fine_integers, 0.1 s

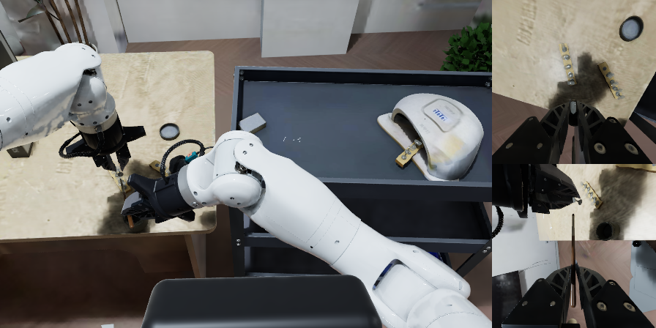R 379 217 153, 5 80 -59, -7 -59 -81, 4. L 504 265 109, -1 0 -100, 36 -93 0, 8. Camera 4 12 832, 58 -2 -82, -2 -100 1
37948,21681,15287,-22022,1014,-112,399,50400,26550,10938,30865,5694,-116,760

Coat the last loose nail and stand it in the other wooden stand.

38789,21884,15169,-22000,1036,-155,0,50393,26563,10936,30869,5696,-118,138
